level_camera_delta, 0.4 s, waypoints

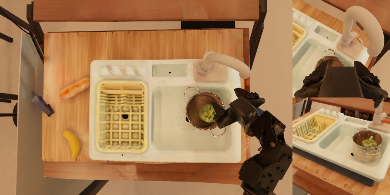R 121 587 26, -32 80 51, 86 1 52, 48. Camera 769, -8 99 6, 100 8 0

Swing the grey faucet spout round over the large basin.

R528472540522513512501
